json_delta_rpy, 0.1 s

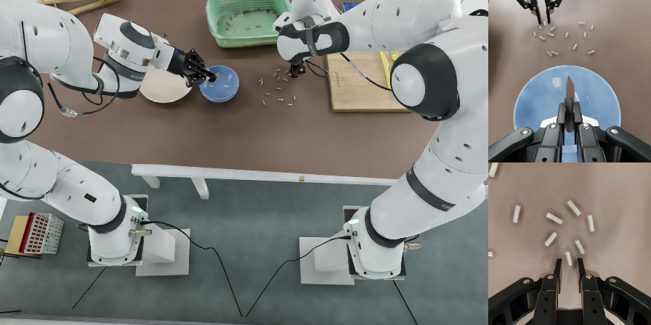R 509 -149 13, -1 0 -100, 98 18 -1, 21. L 416 126 88, 7 -76 -65, -100 -10 0, 11. Camera -199 -11 923, 37 2 -93, 5 -100 0

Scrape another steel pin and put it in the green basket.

{"right": {"position": {"x": 0.4, "y": 0.2, "z": 0.2}, "grip": 0.06}, "left": {"grip": 0.00}}
